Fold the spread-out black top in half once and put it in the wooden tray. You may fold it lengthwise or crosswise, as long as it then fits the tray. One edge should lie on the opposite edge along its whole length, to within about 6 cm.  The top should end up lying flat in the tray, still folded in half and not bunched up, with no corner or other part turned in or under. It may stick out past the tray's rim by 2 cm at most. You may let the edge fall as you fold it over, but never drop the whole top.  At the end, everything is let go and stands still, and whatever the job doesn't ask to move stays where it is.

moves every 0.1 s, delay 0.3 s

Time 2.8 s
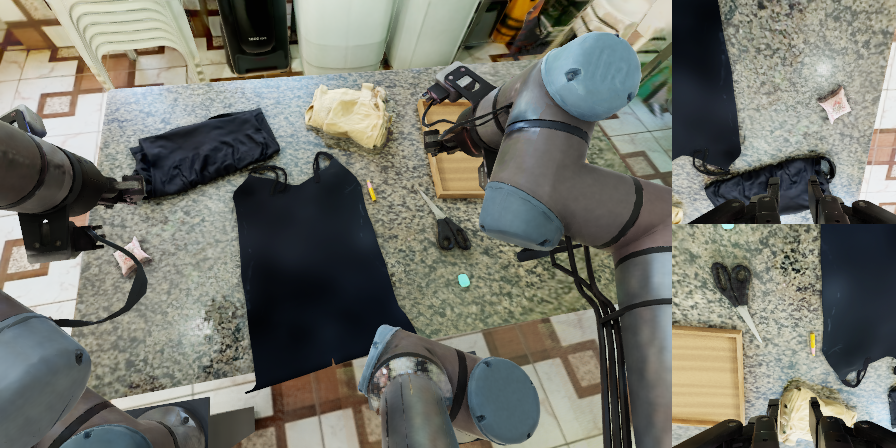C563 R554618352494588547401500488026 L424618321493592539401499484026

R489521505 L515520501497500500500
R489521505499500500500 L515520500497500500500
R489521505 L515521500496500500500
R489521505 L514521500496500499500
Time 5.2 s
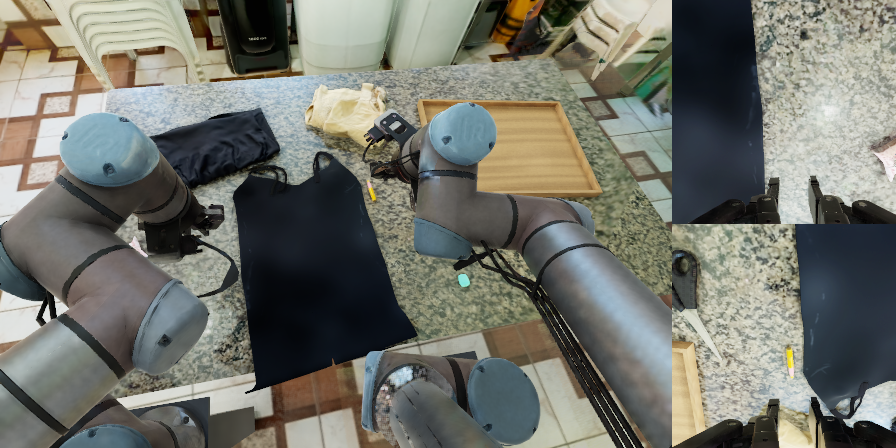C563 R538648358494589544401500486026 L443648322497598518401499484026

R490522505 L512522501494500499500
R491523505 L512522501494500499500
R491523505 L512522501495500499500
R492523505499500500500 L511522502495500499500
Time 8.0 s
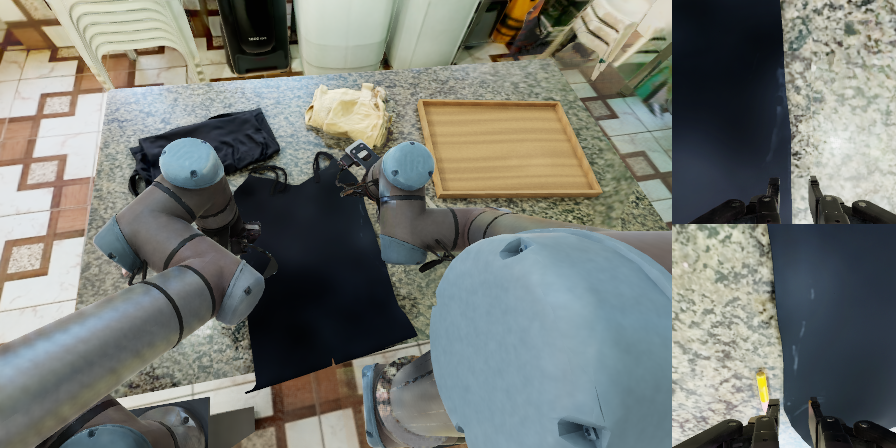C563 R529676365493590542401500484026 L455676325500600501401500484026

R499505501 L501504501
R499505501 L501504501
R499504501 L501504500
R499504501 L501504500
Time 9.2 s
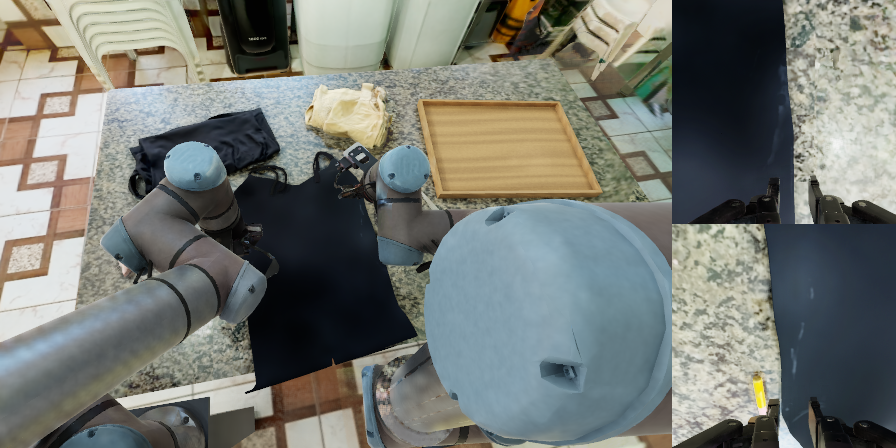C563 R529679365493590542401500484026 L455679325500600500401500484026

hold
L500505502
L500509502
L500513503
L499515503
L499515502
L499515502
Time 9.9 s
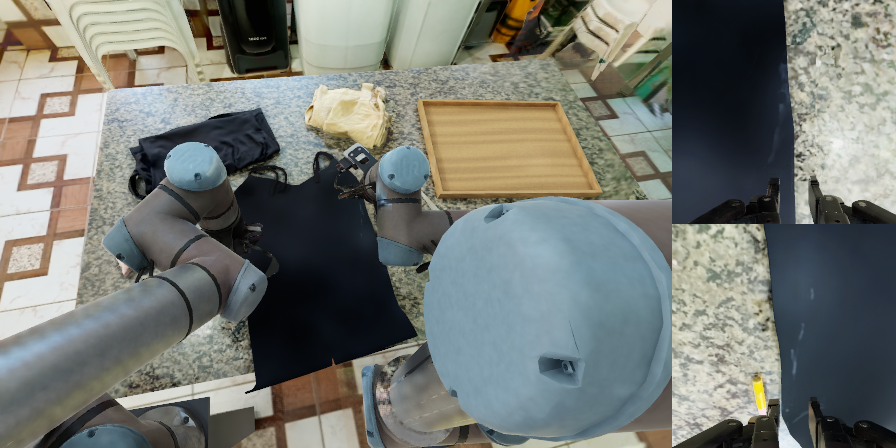C563 R529679365493590542401500484026 L455680326501600500401501484026

L499513501
L499512501
L499511501
L499510501
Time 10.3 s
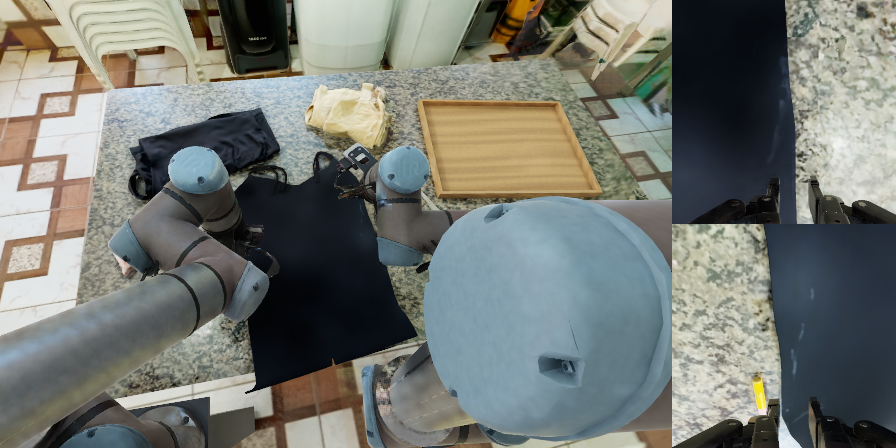C563 R529679365493590542401500484026 L455684327501600500401501484026

L499509501
L499508500
L499508500
L499507500
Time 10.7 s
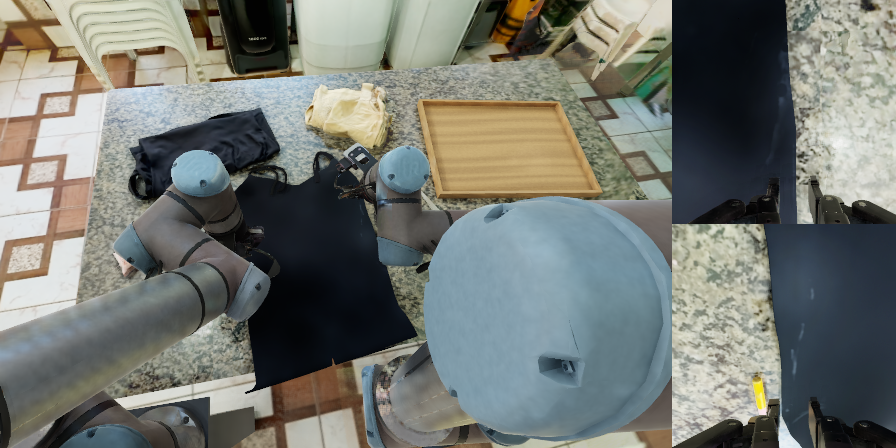C563 R529679365493590542401500484026 L455686327501600500401501484026

L499507500
L499506500
L499505500
L499504500
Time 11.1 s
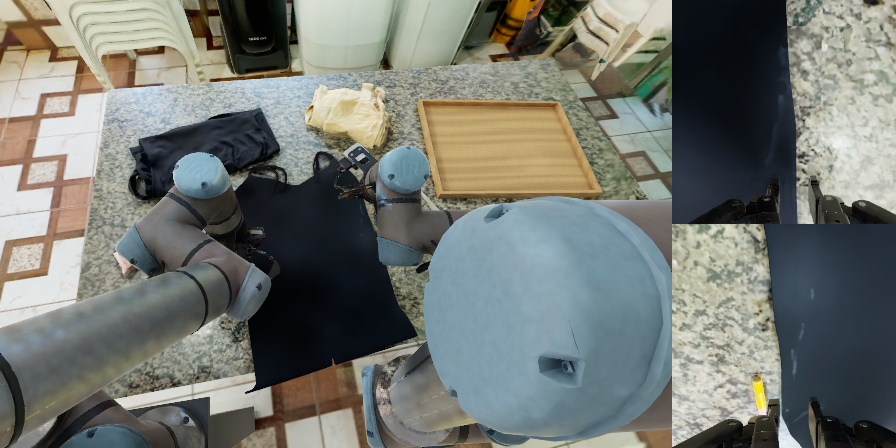C563 R529679365493590542401500484026 L455688327501600500401501484026

L499504500
L499504500
L499504499
L499504499
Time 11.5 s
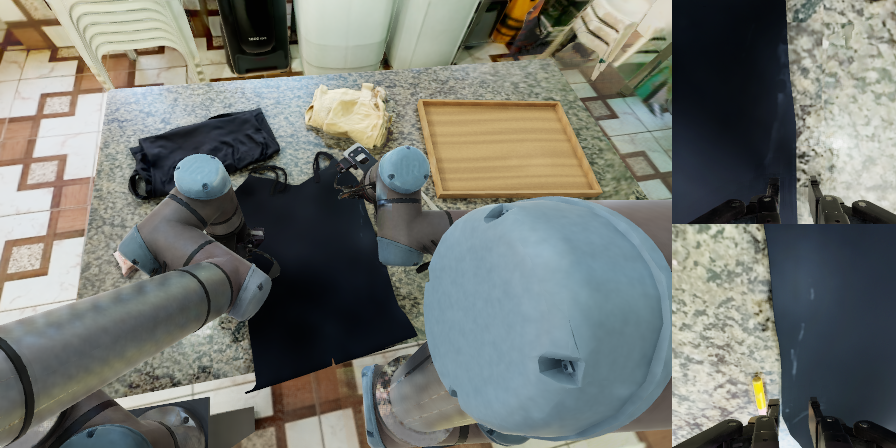C563 R529679365493590542401500484026 L455689328501600500401501484026

L500505499
L500505500
L500505500
L500505500
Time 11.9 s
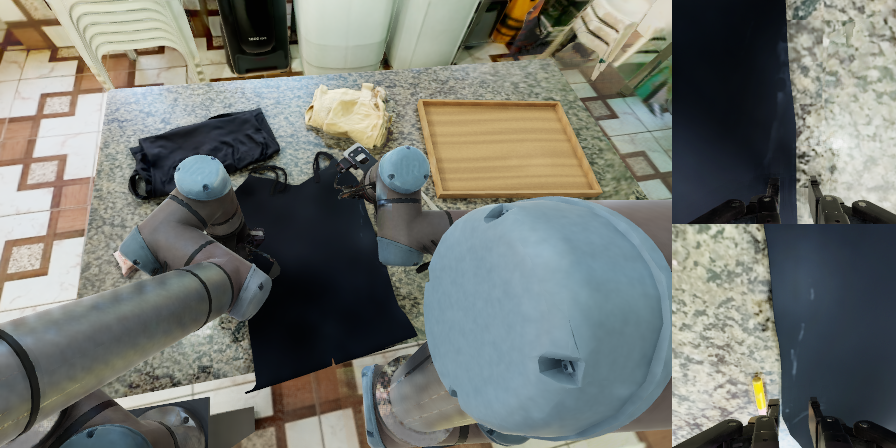C563 R529679365493590542401500484026 L455690328501600500401501484026

L499504499
L499503499
L499502499
L499501499500500501474
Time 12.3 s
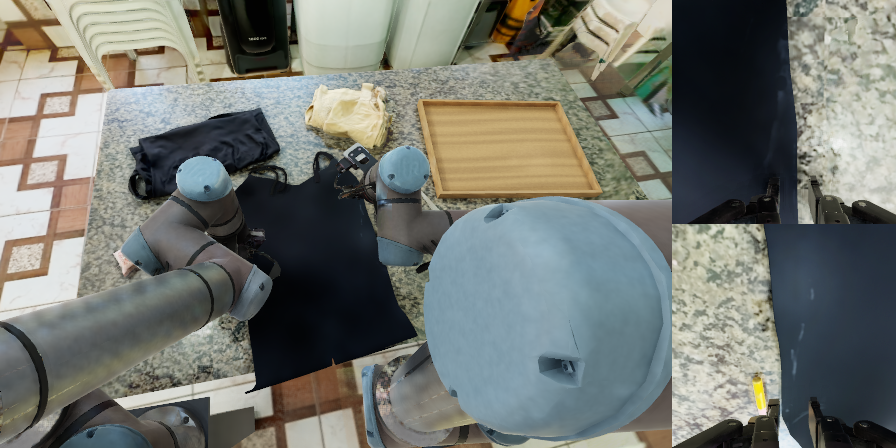C563 R529679365493590542401500484026 L455691328501600500401501484026

L499501499500500501474
L499501499500500501474
hold
L500500499500500500489
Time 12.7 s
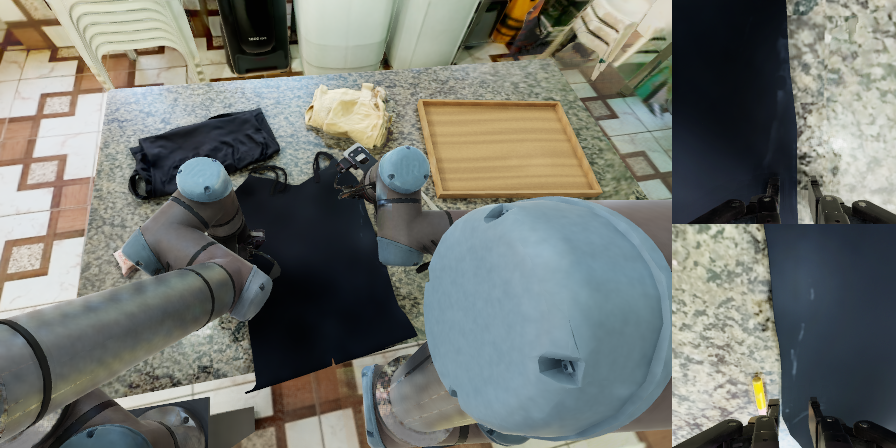C563 R529679365493590542401500484026 L455692328501600500401501484026

L500500499500500500492
L500500500500500500492
L501500500500500500492
hold
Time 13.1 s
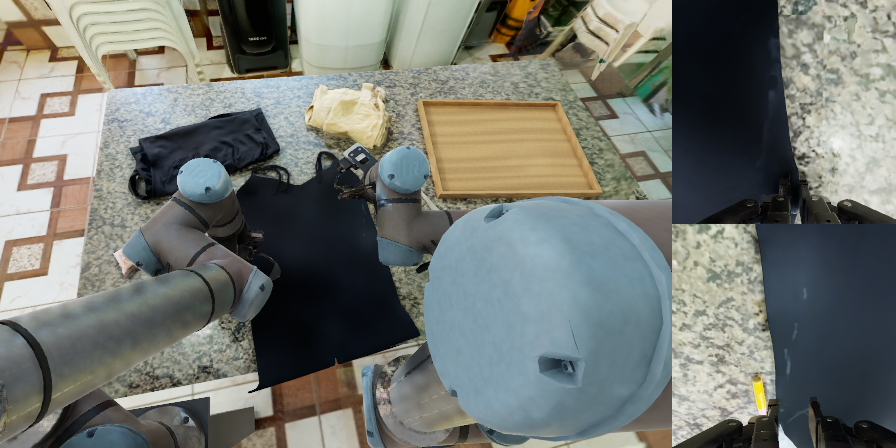C563 R529679365493590542401500484026 L455692328500600500401500484009

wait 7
L497499500
L495499499
L493499499
L492499499
L492499498
L492500498
L492500498
L493500498
L493500498
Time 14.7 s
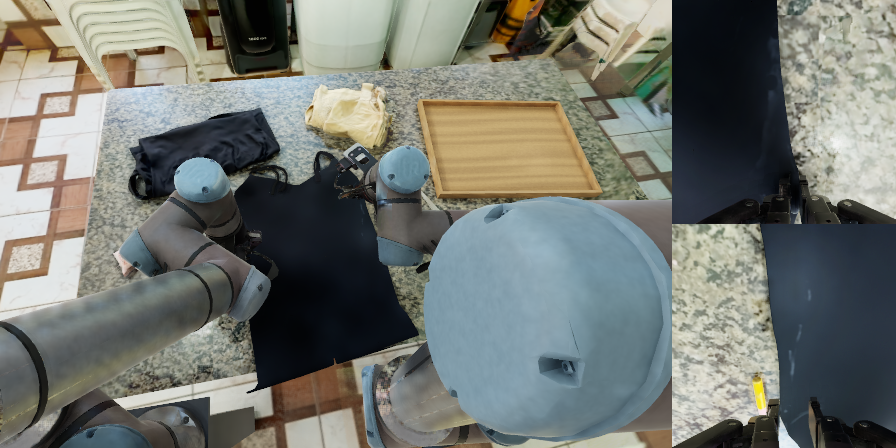C563 R529679365493590542401500484026 L453692328500600500401500484009

L494500499
L494499499
L495499499
L495499499
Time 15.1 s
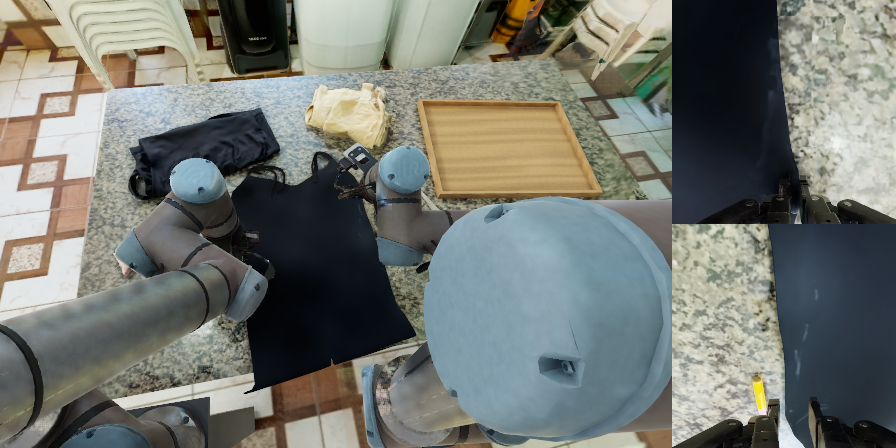C563 R529679365493590542401500484026 L452692327500600500401500484009

L495500499
L495500499
L494500499
L494500499
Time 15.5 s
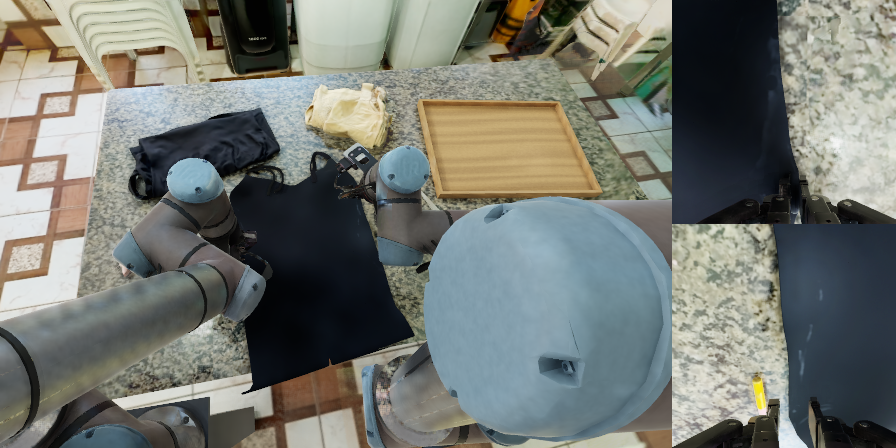C563 R529679365493590542401500484026 L451691327500600500401500484009

L494499499
L495499499
L496499499
L497500499
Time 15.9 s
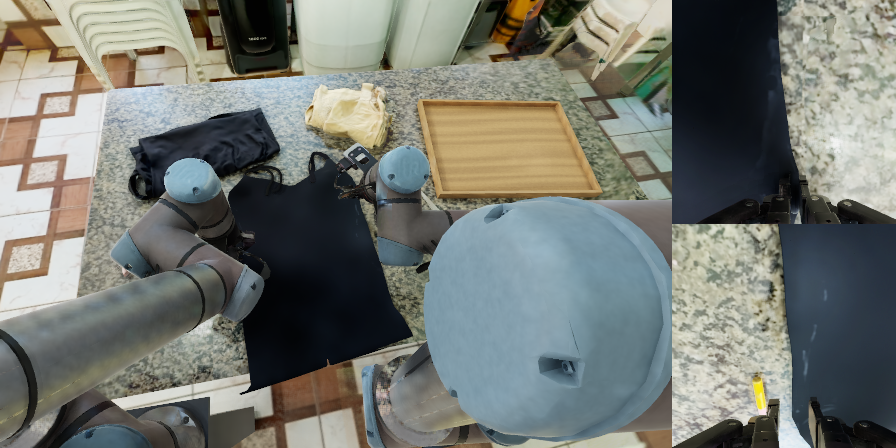C563 R529679365493590542401500484026 L450692327500600500401500484009

L498500499
hold
hold
hold
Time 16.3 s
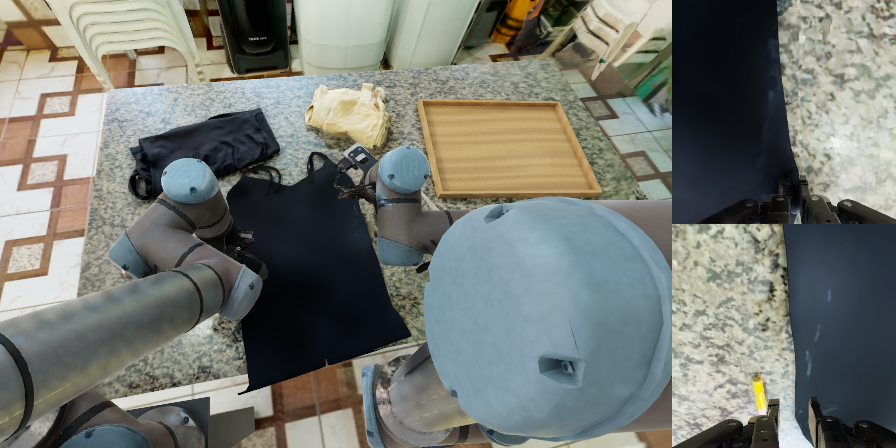C563 R529679365493590542401500484026 L449691327500600500401500484009

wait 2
R499505502
R499510503
R498514504
R498516504
R498516504
R498515504
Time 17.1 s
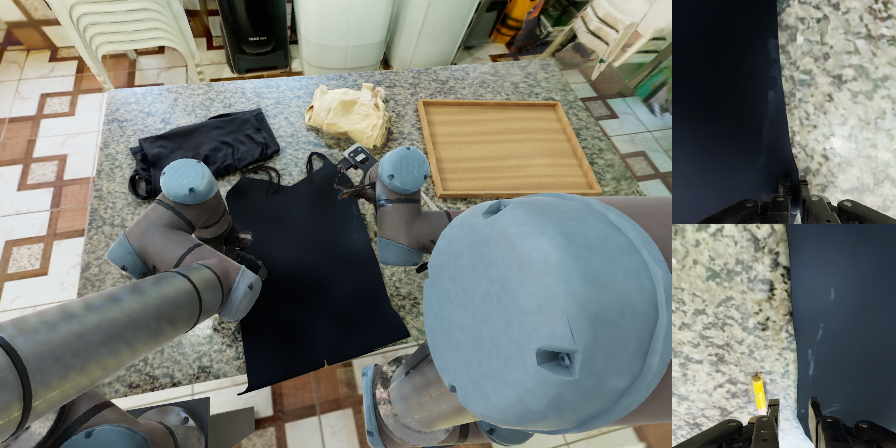C563 R529680365493590542401500484026 L449691327500600500401500484009

R498513504499499500500
R498512503
R499511503
R499511502
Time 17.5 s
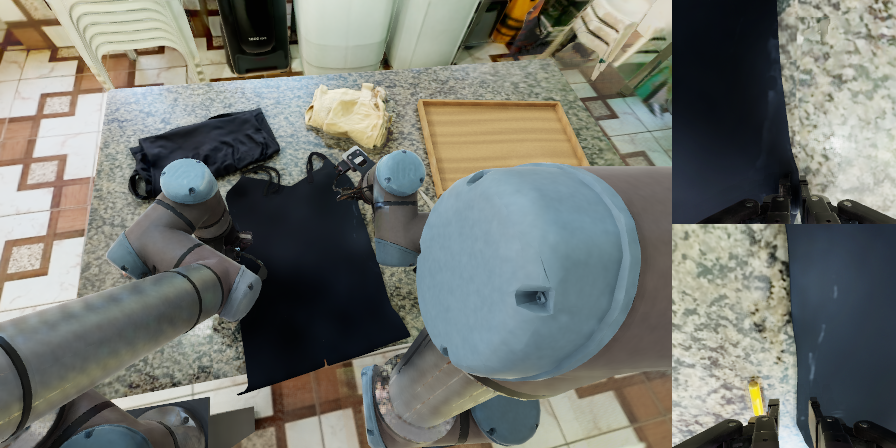C563 R528683367493590542401500484026 L449691327500600500401500484009

R499510502
R499509502
R499508502
R499508501
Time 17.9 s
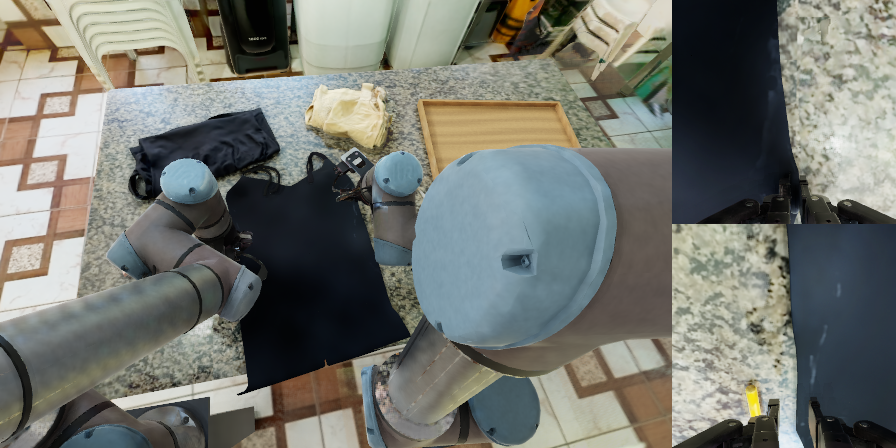C563 R528686367493591542401500484026 L449691327500600500401500484009

R499507501
R499507501
R499506501
R499505501
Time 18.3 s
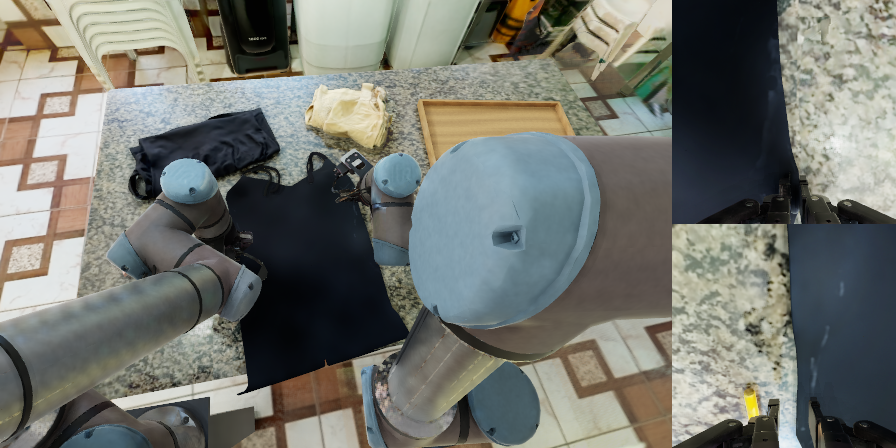C563 R528688368493591542401500484026 L449691327500600500401500484009

R499505500
R499505500
R500505500
R500505500
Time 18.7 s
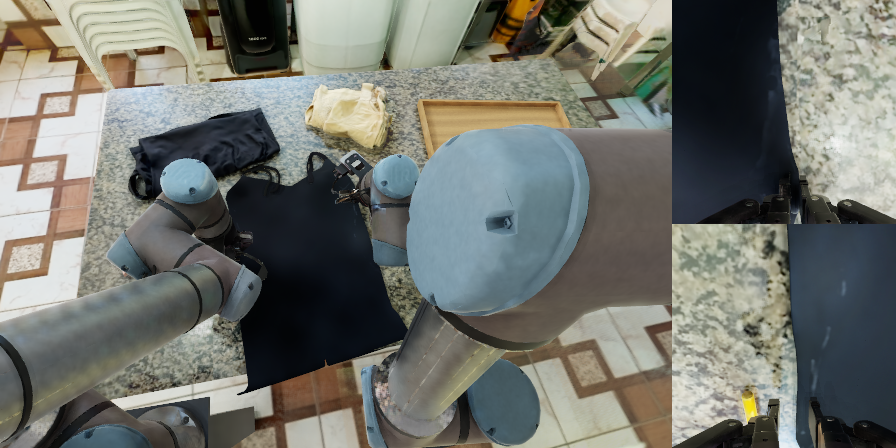C563 R528689368493591542401500483026 L449691327500600500401500484009

R500505500
R500505500
R500506500
R500506500
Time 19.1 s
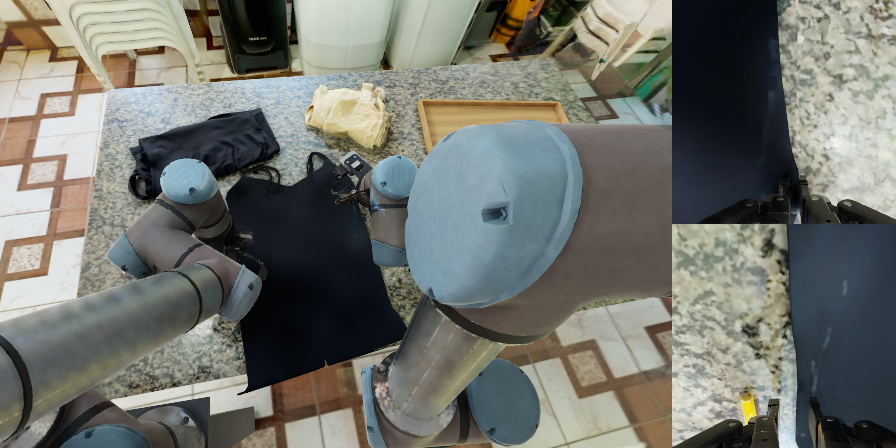C563 R527690368493591542401500483026 L449691327500600500401500484009

R500505500
R500504500
R500503500
R500502500500500500474
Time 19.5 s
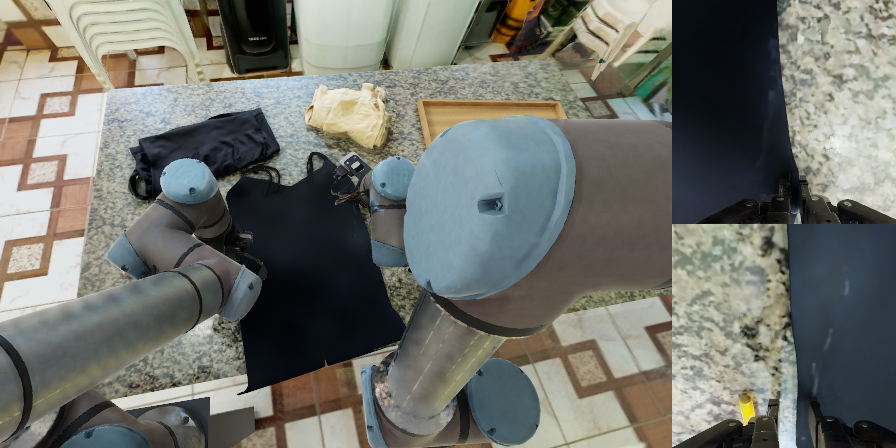C563 R527691368493591542401500483026 L449691327500600500401500484009

R500502500500500500474
R500501500500500500474
hold
R501500500500500499489
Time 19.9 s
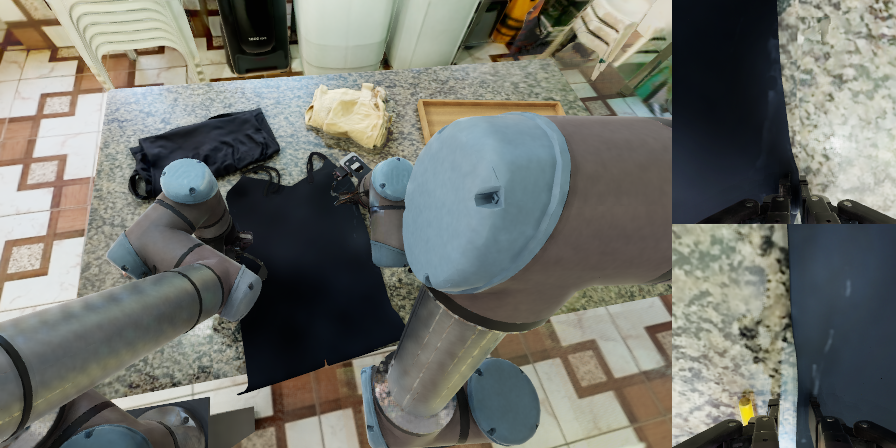C563 R527691368493591542401500483026 L449691327500600500401500484009

R501500500500500499489
R501500500500500499489
hold
hold
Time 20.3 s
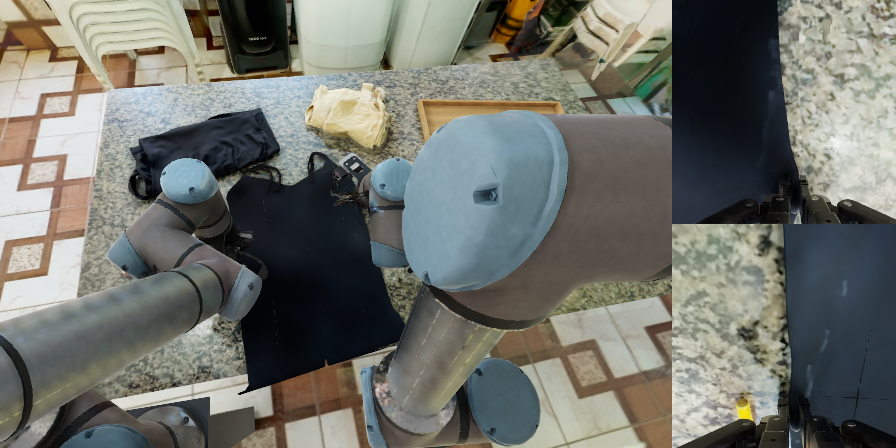C563 R527692368492591542401499483011 L449691327500600500401500484009

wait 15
R502493500 L498495498
R504487500 L497489498
R505481499 L496483497
R506477500 L495479497
R505479500 L495482497
R505478500 L495482497
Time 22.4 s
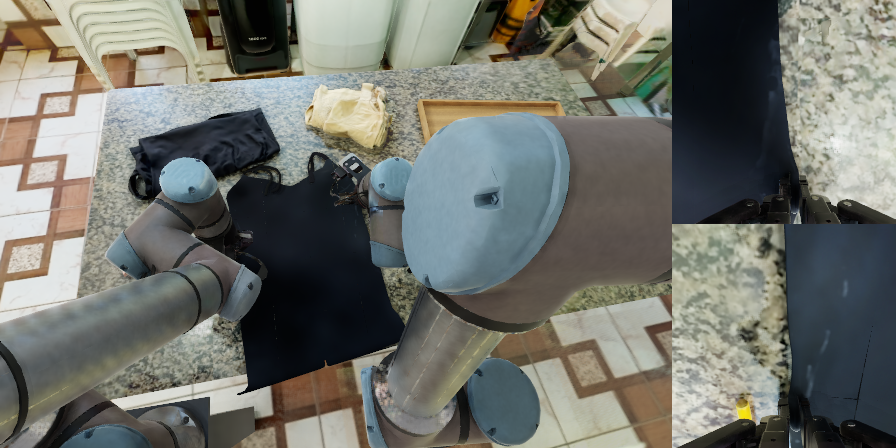C563 R527691368493591541401500483011 L449690327500600500401500484009

R504477501 L496481497
R504475500 L497479497
R503474500 L497478497
R503473500 L498477497
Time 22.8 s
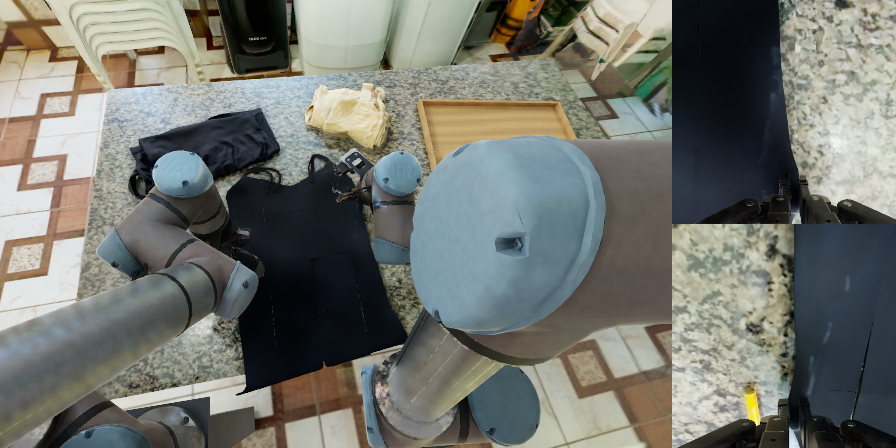C563 R528686368493591541402500483011 L448685326500600501401501485009

R503473500502501500490 L498476497
R503473500 L498476497500500500492
R503475500 L498479497
R503475500 L498479497
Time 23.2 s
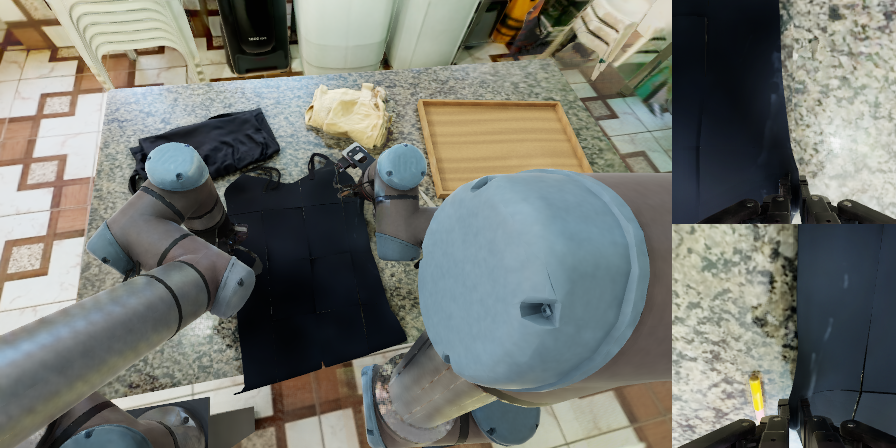C563 R528681367493591541402500483011 L448680326500600501401501485009

R503475500 L498479498501500499492
R502474500 L499478498
R502473500 L499477498
R502473500 L499476498
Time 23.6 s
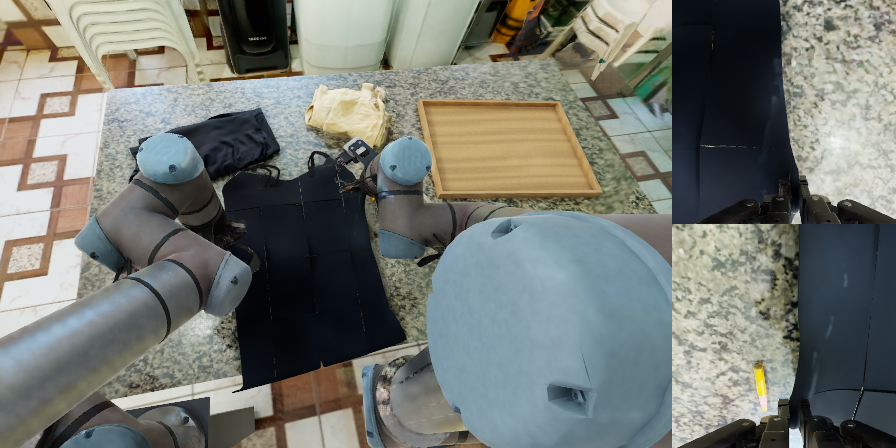C563 R528675367493590542401500483011 L448675325501600501401501485009

R502472500 L499476498
R502472500502500500490 L499476498
R502472500 L499476499501500500492
R502472500 L499476499
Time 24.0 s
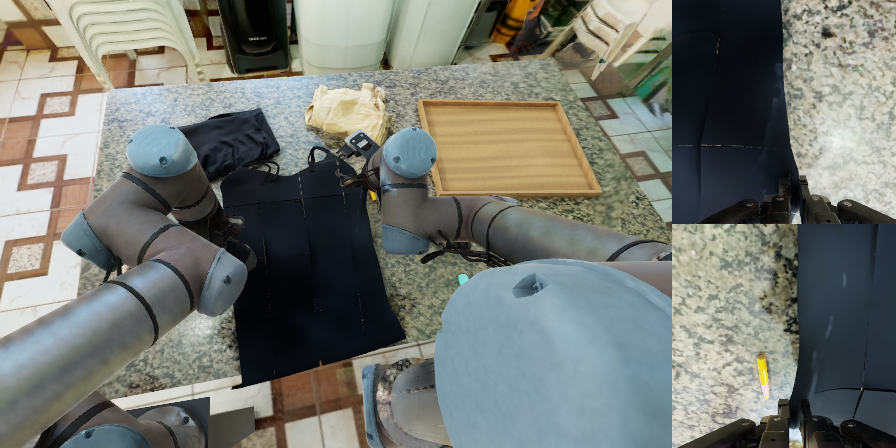C563 R528670367493590542401500483011 L448669325502600502401502485009

R503473500 L499476499501500499492
R503473500 L499476499
R503473500 L499476499502500499492
R503472500502501500490 L499476499
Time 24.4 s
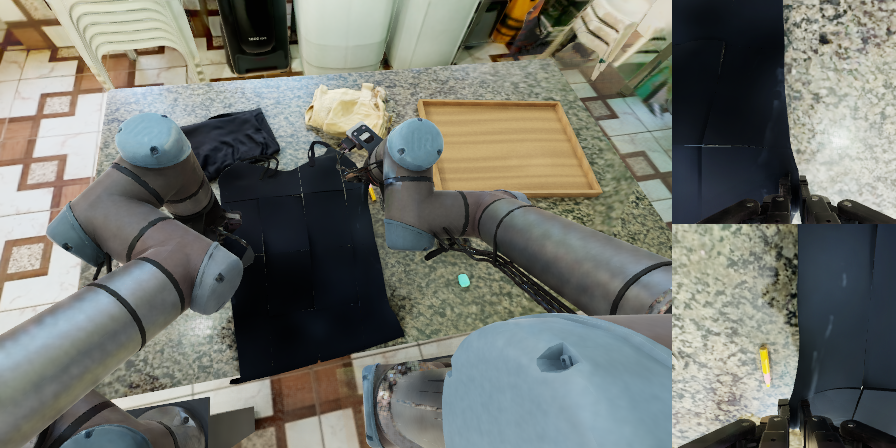C563 R528664367492590543401500483011 L448663325502600502401502485009

R502472500 L499476499
R502472500 L499477499502500499492
R502472500 L499477499
R502478500 L499482499
